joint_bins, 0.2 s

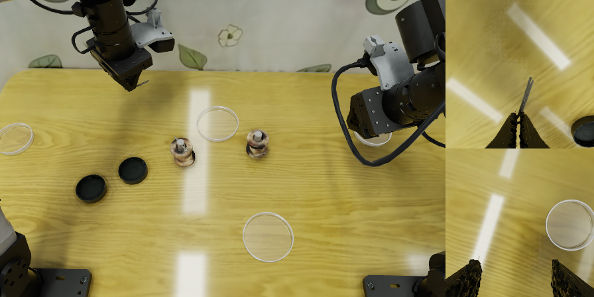R joints 18 67 48 -45 0 -1, 260 -227 118, 41 14 -90, 31 -95 0, 53. L joints -20 111 91 -68 -2 25, 354 187 92, 4 2 -100, -72 -70 -4, 5. Camera -86 1 564, 54 2 -84, 2 -100 0

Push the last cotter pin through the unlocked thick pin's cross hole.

128 128 129 127 128 128 145 103 134 140 123 130 73 0
